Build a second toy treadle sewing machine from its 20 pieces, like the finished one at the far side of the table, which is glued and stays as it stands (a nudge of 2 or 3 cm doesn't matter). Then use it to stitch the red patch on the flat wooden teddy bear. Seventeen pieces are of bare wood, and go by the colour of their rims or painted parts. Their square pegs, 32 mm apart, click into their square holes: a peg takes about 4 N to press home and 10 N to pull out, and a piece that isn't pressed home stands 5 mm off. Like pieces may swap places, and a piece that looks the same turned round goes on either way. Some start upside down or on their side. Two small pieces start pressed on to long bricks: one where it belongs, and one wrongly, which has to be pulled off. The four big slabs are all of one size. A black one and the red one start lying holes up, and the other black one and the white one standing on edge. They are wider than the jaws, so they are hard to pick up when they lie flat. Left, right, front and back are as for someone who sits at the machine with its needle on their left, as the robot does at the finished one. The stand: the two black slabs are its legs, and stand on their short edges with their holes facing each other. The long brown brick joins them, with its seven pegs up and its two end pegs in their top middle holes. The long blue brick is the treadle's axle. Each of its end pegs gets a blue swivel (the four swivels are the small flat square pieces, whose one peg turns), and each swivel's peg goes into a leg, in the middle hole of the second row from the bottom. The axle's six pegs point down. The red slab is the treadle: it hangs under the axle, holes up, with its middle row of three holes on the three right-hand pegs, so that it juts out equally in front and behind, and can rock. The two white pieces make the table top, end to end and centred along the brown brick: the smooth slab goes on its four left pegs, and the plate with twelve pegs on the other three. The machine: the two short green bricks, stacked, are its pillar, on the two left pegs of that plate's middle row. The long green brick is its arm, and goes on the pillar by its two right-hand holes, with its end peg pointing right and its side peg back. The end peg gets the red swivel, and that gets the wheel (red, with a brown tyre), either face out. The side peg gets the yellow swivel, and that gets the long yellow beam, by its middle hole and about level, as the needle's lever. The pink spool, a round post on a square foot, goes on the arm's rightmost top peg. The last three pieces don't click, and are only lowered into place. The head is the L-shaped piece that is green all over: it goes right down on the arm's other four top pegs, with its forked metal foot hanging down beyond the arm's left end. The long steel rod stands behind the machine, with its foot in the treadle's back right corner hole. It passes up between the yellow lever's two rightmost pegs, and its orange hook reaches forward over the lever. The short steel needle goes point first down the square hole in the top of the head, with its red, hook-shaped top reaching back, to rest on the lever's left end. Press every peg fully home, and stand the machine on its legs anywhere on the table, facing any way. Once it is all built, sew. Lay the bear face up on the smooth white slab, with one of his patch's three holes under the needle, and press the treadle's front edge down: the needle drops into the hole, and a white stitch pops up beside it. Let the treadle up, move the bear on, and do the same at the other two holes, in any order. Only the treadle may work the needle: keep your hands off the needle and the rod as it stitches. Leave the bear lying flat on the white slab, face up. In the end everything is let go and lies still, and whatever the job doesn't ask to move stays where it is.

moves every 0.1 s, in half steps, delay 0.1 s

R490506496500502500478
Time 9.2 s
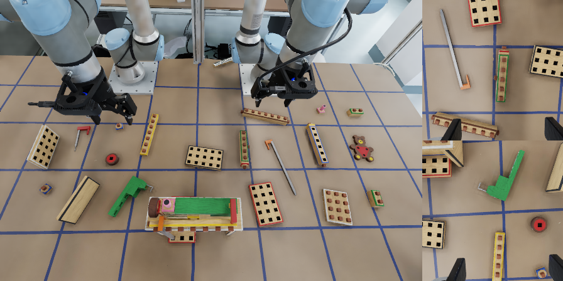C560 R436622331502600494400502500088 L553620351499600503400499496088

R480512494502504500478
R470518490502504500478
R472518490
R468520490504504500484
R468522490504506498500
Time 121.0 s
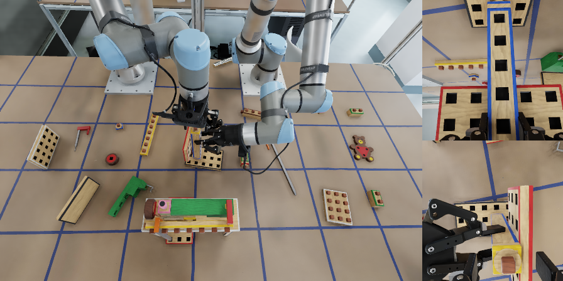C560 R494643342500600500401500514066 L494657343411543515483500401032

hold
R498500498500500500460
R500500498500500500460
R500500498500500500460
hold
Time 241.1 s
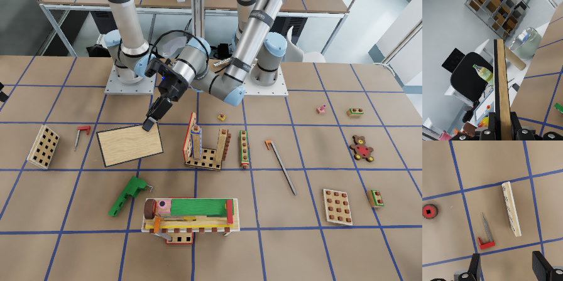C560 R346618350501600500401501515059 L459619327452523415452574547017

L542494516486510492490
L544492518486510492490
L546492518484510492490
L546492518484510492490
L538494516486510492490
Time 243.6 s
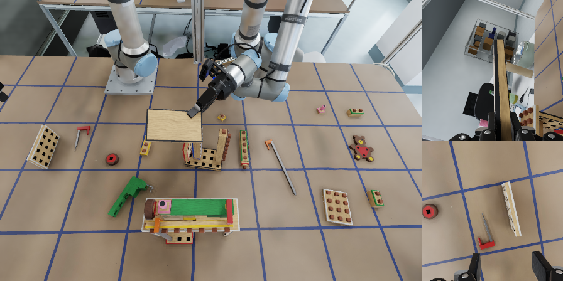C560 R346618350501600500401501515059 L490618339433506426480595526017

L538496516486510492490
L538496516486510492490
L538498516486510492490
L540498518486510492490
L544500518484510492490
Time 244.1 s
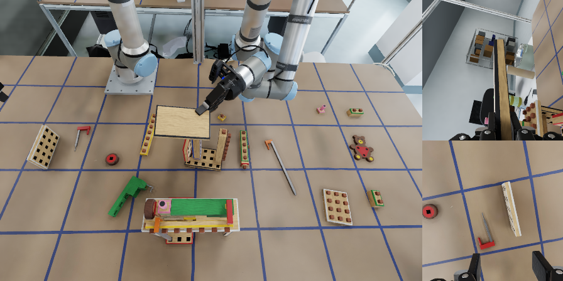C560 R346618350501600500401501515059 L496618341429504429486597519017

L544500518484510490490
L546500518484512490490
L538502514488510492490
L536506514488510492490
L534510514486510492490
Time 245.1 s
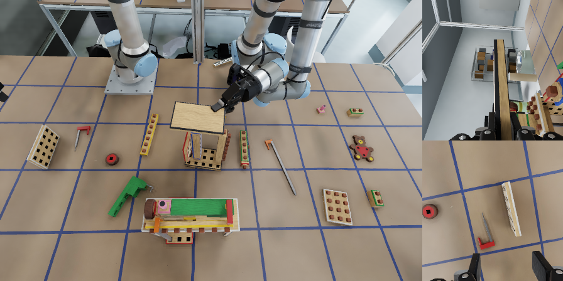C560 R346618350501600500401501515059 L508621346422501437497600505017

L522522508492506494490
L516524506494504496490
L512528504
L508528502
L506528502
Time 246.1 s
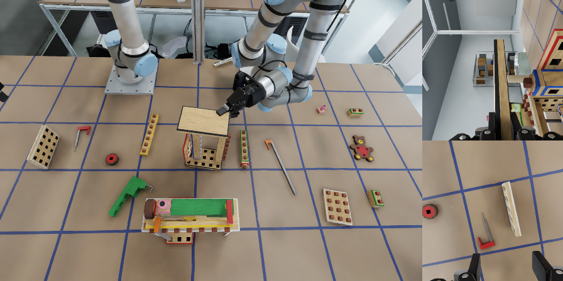C560 R346618350501600500401501515059 L512628348420500439499600501017

L504516500
L502514500
L502512500
L502512500
L502510500
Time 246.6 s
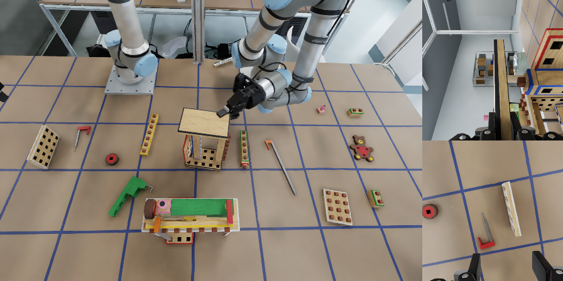C560 R346618350501600500401501515059 L512630348420500439499600501017

L502510500
L502508500500502500490
L502508500
L502508500
L502508500
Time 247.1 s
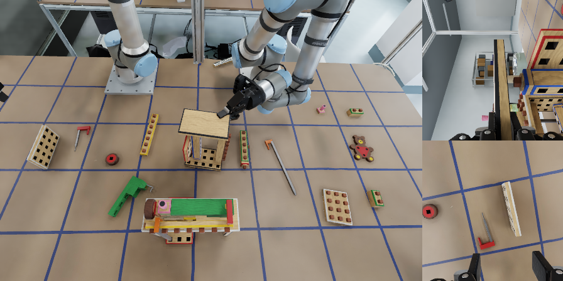C560 R346618350501600500401501515059 L512632348420500440499600501017

L502508500
L502508500
L502508500
L502508500
L502506498
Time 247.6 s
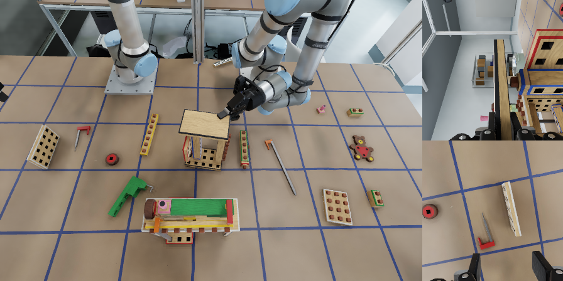C560 R346618350501600500401501515059 L513633348420500440499600501017

L500504498
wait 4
L500502500
L500504500
L500506500
L500504500
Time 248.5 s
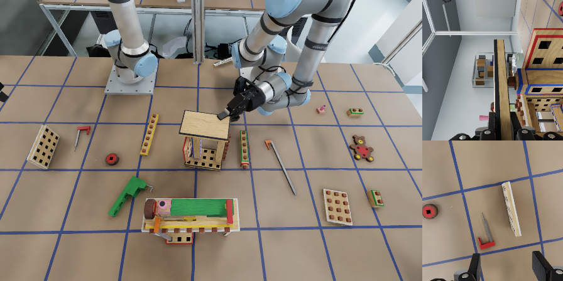C560 R346618350501600500401501515059 L513634348420500440499600501017

L500506500
L500506500
L500504500
L500504500
L500504500
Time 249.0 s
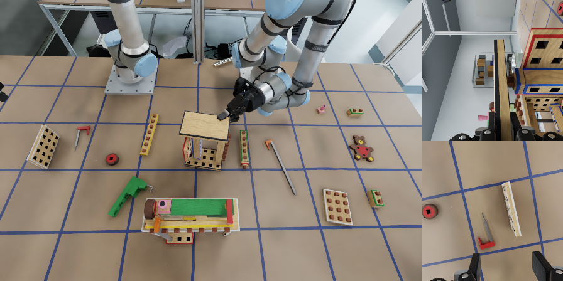C560 R346618350501600500401501515059 L513635348420500440499600501017

L500504500
L500504500
hold
L500504500
hold
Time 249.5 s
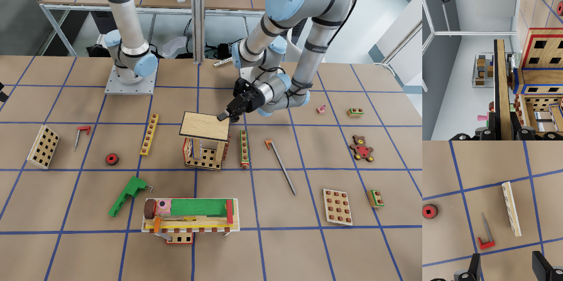C560 R346618350501600500401501515059 L513635348420500440499600501017

hold
L500504500
hold
hold
L500504500
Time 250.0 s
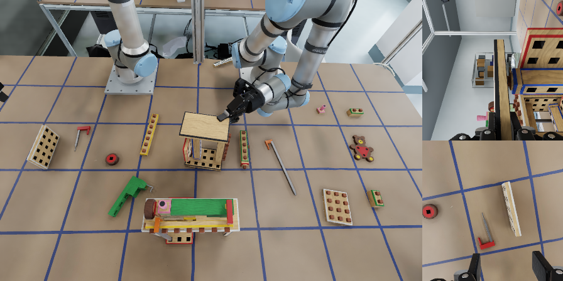C560 R346618350501600500401501515059 L513636348420500440499600501017

L500504500
L500506500
L500504500
hold
hold
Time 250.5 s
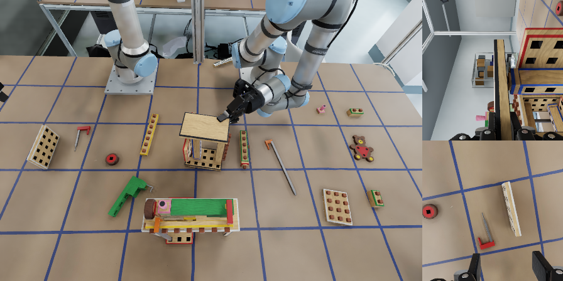C560 R346618350501600500401501515059 L513637348420500440499600501017

hold
L500502500
L500504500
hold
L500504500
L500506500
L500506500
L500506500
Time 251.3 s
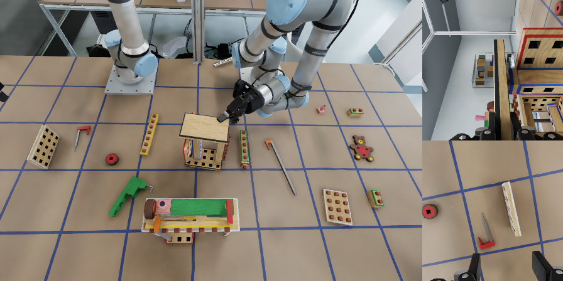C560 R346618350501600500401501515059 L513637348420500440500600501017

L500506500
L500506500
L500506500
L500508500
L500506500
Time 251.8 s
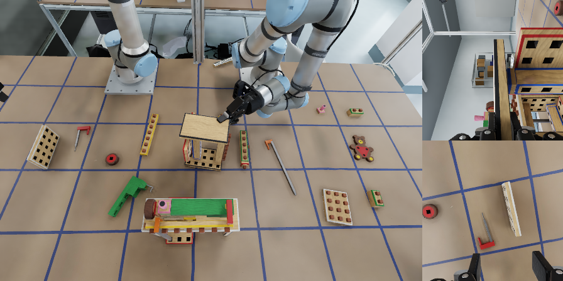C560 R346618350501600500401501515059 L513638348420500440499600501017

L500504500
hold
hold
hold
R498510498504498500491 L500494500
R496522496508496500491 L500486500
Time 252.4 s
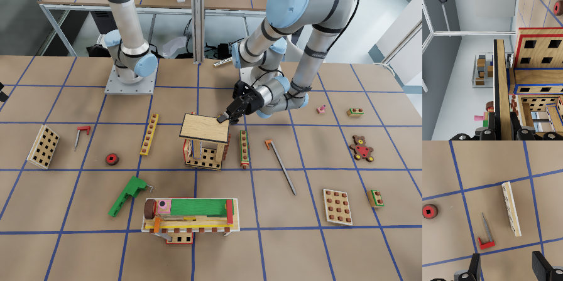C560 R346618350501600500401501515059 L513638348420500440500600501017

R494532492510496500491 L500478500
R492538490512496500490 L500474502500498500490
R490542490512496500495 L500474504
R490544488514494500500 L500476506498494500490
R488546488514494500500 L500476508498494500490
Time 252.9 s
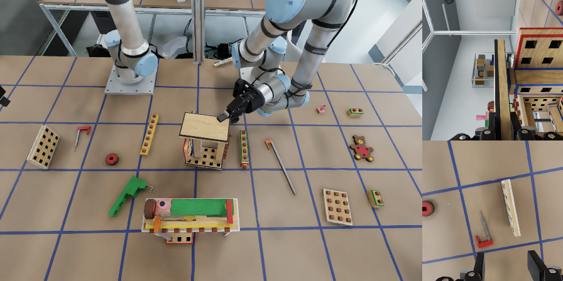C560 R345623348501600506401500513049 L513636348420500440499600501017

R488548488514494500500 L500478508498492500490
R490542490514494500500 L500478508498494500490
R490542490514496500500 L500482510500492500490
R490542490514496500500 L500486510500490500490
R490544488514496498500 L500490512500488500490
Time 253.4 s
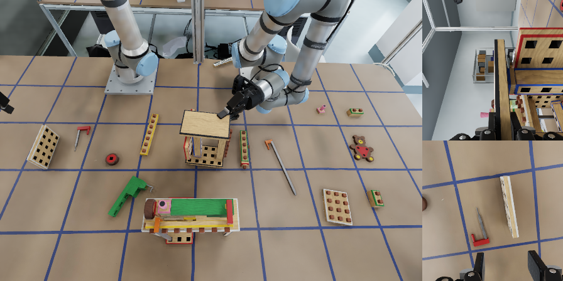C560 R344630347501599513401499510050 L513633349423500437499600501017

R490546488514494498500 L500492512500488500490
R488546488514494498500 L500492512500486500490
R488548488514494500500 L500492514500486500490
R488548488514494500500 L500492514498486500490
R490540490512496500500 L500494512498488500490
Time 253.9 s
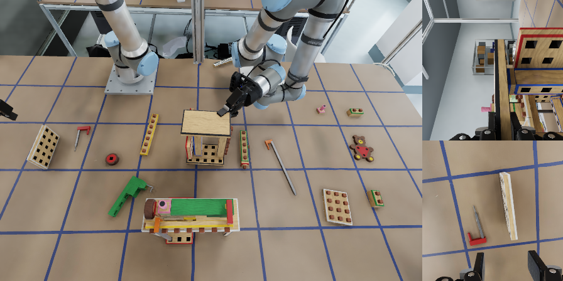C560 R342637345501598520400499508050 L513632351427500431499600501017

R490540490512496500500 L500494512498488500490
R490540490512496500500 L500494512500488500490
R490542490514496500500 L500494512500488500490
R490546490514494500500 L500494512500488500490
R490546488514494500500 L500494514500488500490
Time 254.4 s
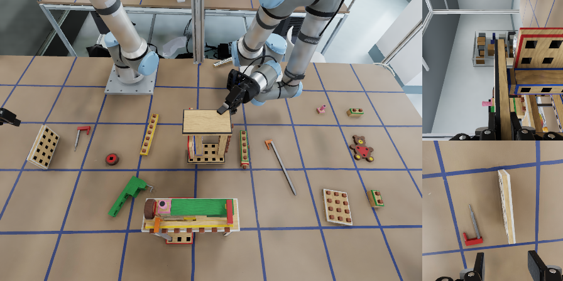C560 R341642344500597526400499505050 L513632352431500427499600501017

R490548488514494500500 L500496514498488500490
R490548488514494500500 L500496514498486500490
R490540490512496500500 L500496512498488500490
R490540490512496498500 L500496512500488500490
R490540490512496498500 L500496512500488500490
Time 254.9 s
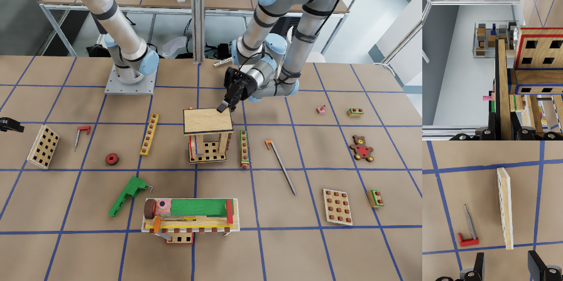C560 R339650342500594533400499502050 L513632354437500423499600500017

R490544490514496498500 L500496512500488500490
R490546490514494500500 L500496514498488500490
R490546490514494500500 L502496514498486500490
R490546490514494500500 L502496514498486500490
R490546490514494500500 L502496514500486500490
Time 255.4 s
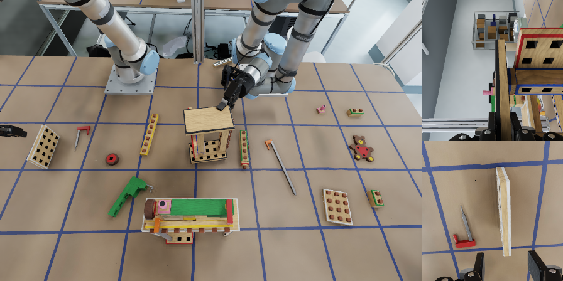C560 R337656341499592539400499500050 L513632356442500419499600500017

R490540492512496500500 L500498512500488500490
R492542496512496500500 L500498512500488500490
R492542500510496500500 L500496512500488500490
R492546502510496500500 L500496512498488500490
R492548504510496500500 L502496512498488500490
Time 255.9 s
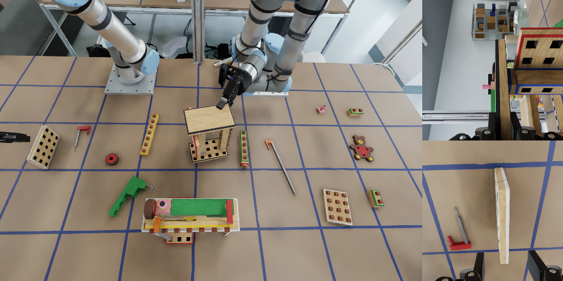C560 R336663340499589545400500498050 L513632357447500415499600501017

R492548504508496500500 L502496514498488500490
R494548506508496500500 L502496512500488500490
R494546506508498500500 L500498512500488500490
R496540506508498500500 L500498510500490500490
R498530504 L500498516500484500490
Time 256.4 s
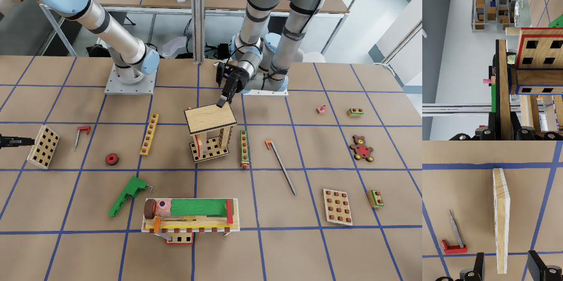C560 R335669341498588548400500496050 L513632359452500412499600500017

R498520504 L502498520500480500490
R500512502 L502498524498478500490
R500506502 L502500524498476500490
R500504500 L502500524498476500490
L502500522500476500490
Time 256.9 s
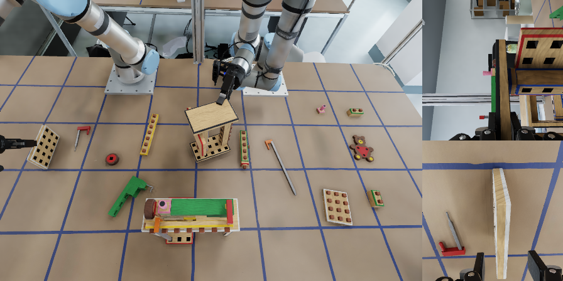C560 R335671341498587550400500496050 L513632362462500407499600500017

L502500520500478500490
L502500516500484500490
L502504512500488500490
L500506508500492500490
L500508506
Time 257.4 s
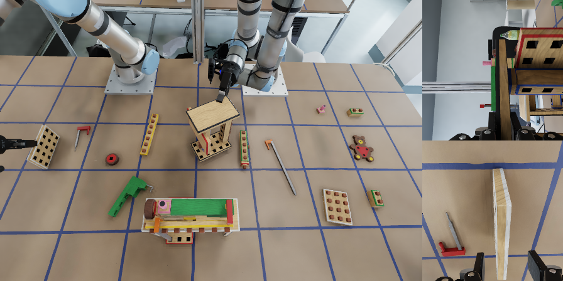C560 R335672341498586550400500495050 L514632364471500404500600500017

L500508506
L500508506498496500490
L500508504
L500506504
L500506504500496500490
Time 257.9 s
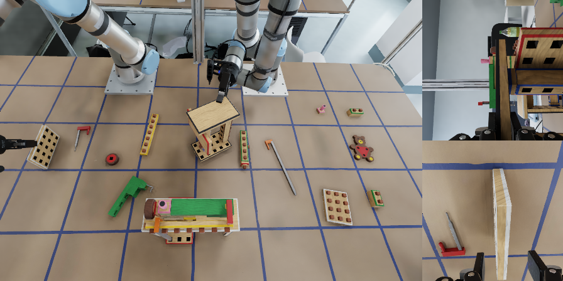C560 R335672341497586550400500495050 L513634365473500404500600500017

L500506504
L500506504
L502506504500496502490
L502506504
L502506504
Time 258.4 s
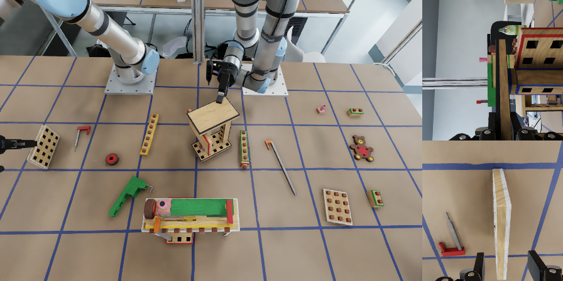C560 R335672341497586550400500495050 L514635366474500403500600500017

L500506504
L500504504498496500490
L500504502
hold
hold
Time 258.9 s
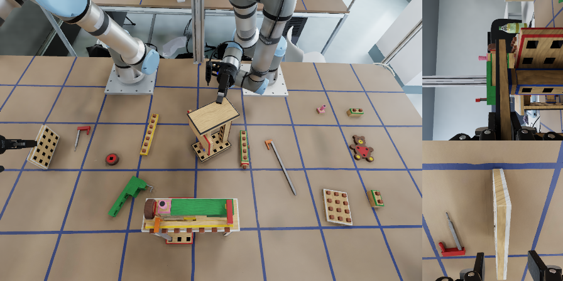C560 R335672341497586550400500495050 L514636366476500403499600500017

hold
hold
hold
hold
hold
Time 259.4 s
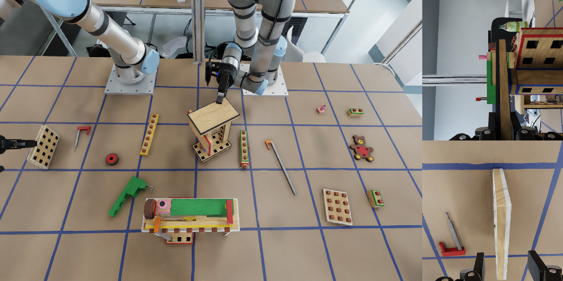C560 R335672341497586550400500495050 L514636366476499403499600499017

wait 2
L496496498502500496490
L490492494504500492490
L482488490508500488490
L476484486510500484490
L472482482512500482490
L468480480512500478490
L472482482510500482490
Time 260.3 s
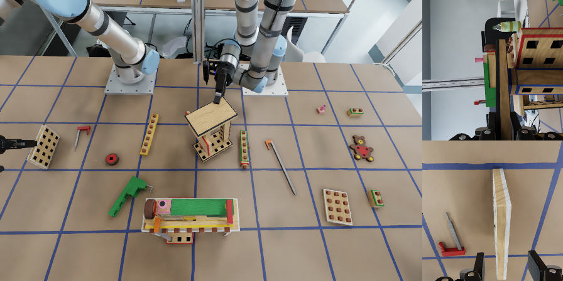C560 R335672341497586550400500495050 L510634364476506403507600504017

L470484482512500480490
L468484480512500480490
L468486480512500480490
L466486480512500478490
L464488478514500476490
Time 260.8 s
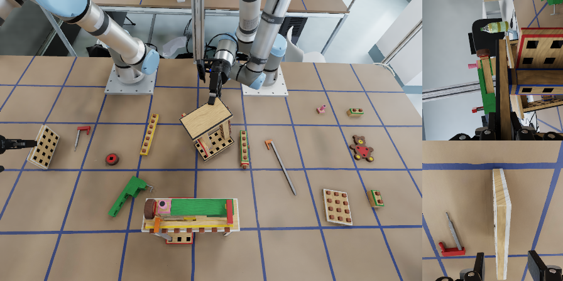C560 R335672341497586550400500495050 L506632361477514404517598510017

L464488480514500478490
L464490478514500476490
L462492478514500476490
L464492478512500478490
L462494478514500478490
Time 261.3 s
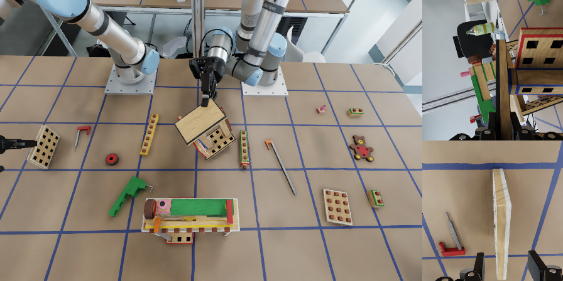C560 R335672341497586550400500495050 L501631358479523405528595517017

L462496478514500476490
L464498478514500478490
L464500478514500476490
L462502478514500476490
L464502478512500478490
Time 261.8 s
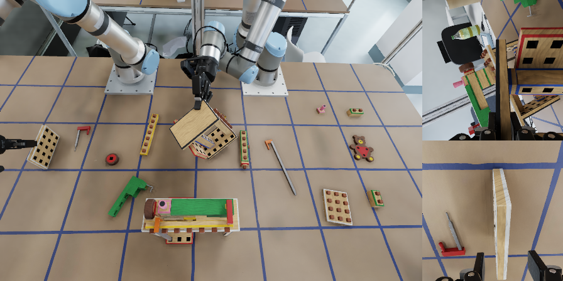C560 R335672341497586550400500495050 L495631354483533407540588524017

L464504478512500478490
L464506478514500476490
L464508478514500478490
L464512478514500476490
L464516478514500476490
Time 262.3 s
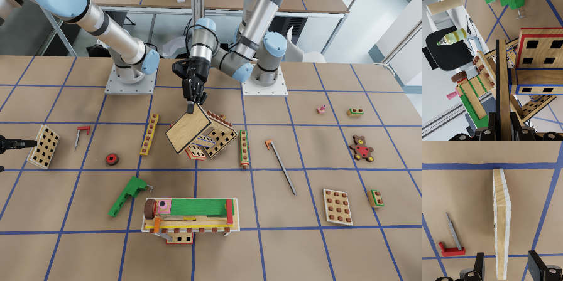C560 R335672341497586550400500495050 L489632351487541410550581530017

L466518480514500478490
L466520480514500476490
L464522480514500476490
L466522480514500476490
L466524480514500476490
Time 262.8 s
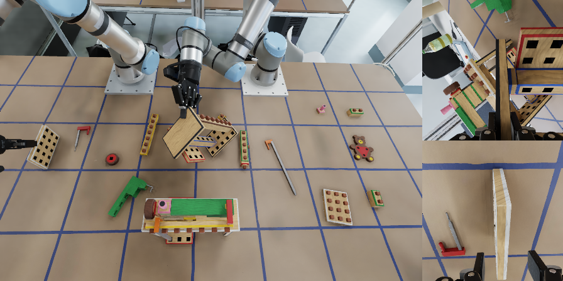C560 R335672341497586550400500495050 L484634348492548412558573535017

L466526480514500476490
L468526480514500478490
L468530480514500478490
L470532482514500476490
L472534482514500476490
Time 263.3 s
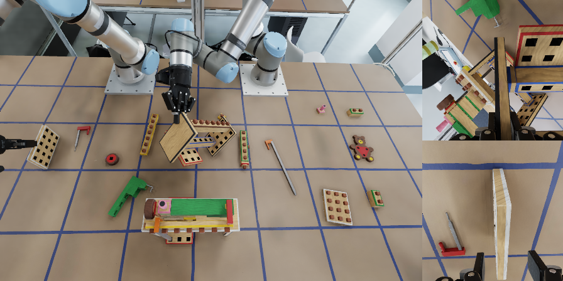C560 R335672341497586550400500495050 L479638345498554416566564539017

L472538484514500476490
L472538484514500476490
L474540484514500476490
L474542484514500476490
L476542484514500476490
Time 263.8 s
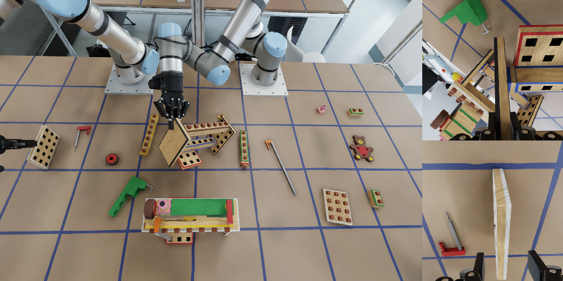C560 R335672341497586550400500495050 L475643342505559420573553543017

L476544486516500476490
L482534490512500482490
L484536490512500482490
L484538490512500482490
L482542490512500480490
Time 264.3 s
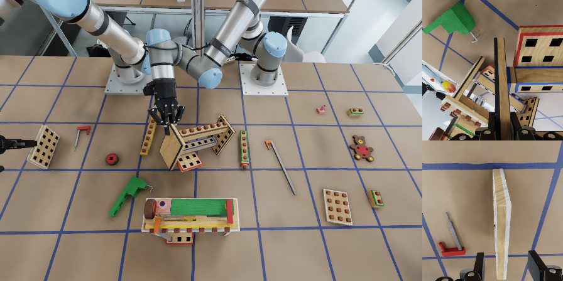C560 R335672341497586550400500495050 L471648340511564424578542546017

L486534492510500482490
L486538492510500482490
L486538492512500482490
L486542492512500480490
L488538494510500484490
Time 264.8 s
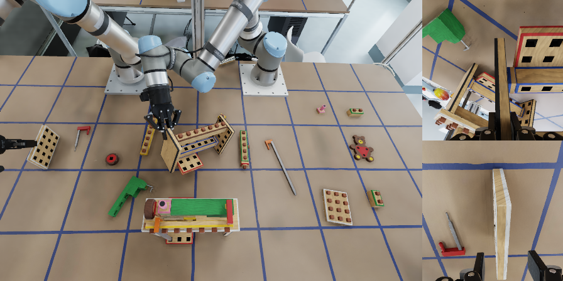C560 R335672341497586550400500495050 L469654339518567428582531548017

L490538494510500482490
L490538494510500484490
L490538494510500484490
L492538494510500484490
L494532496508500486490
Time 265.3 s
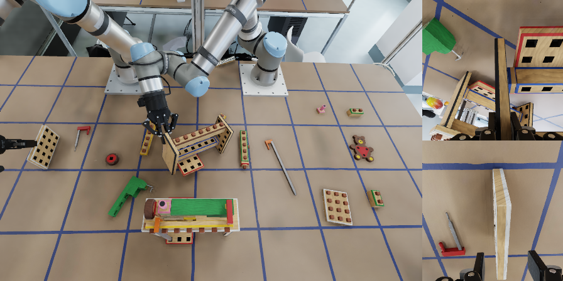C560 R335672341497586550400500495050 L467659338523569431584521549017

L494530496508500486490
L494528498508500488490
L496528498508500488490
L496524498506500490490
L498522498506500492490
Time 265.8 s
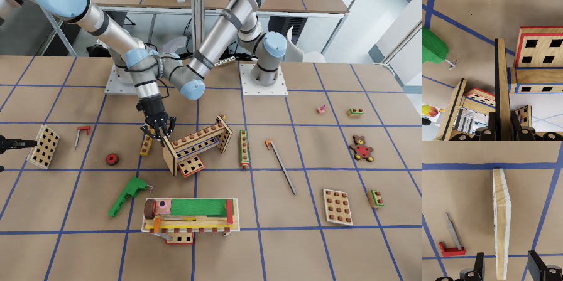C560 R335672341497586550400500495050 L466663337527570434585514550017

L498522498504500492490
L498520500504500492490
L498520500504500492490
L498518500504500492490
L498518500504500494490
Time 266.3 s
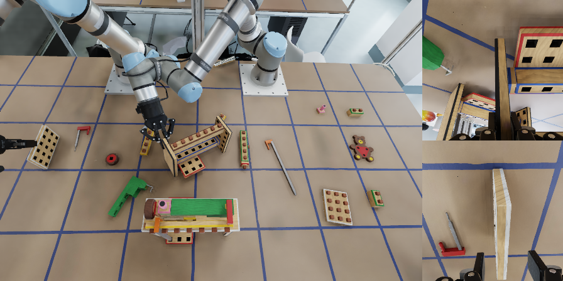C560 R335672341497586550400500495050 L465665337530570435586510550017

L500514500
L500512500
L500512500502500496490
L500512500
L500512500504500494490
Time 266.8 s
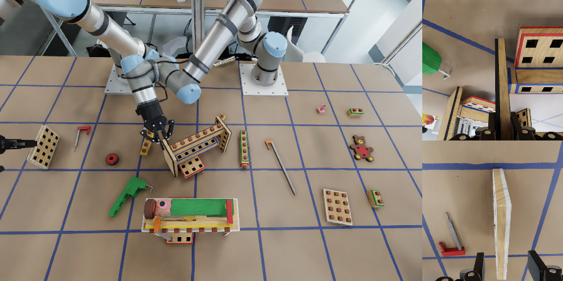C560 R335672341497586550400500495050 L465667337531570436586508550017

L500512500504500494490
L500512500504500494490
L500510500
L500510500
L500510500
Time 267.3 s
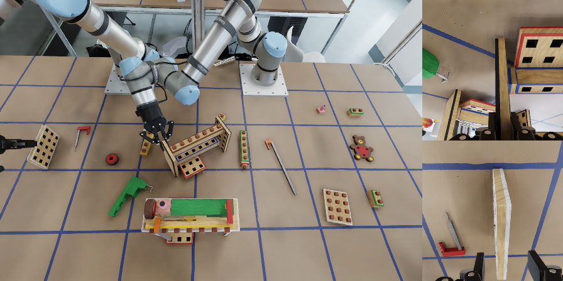C560 R335672341497586550400500495050 L465668337533570437586506550017

L500510500
L500512502502500496490
L500510502
L500510502
L502510500
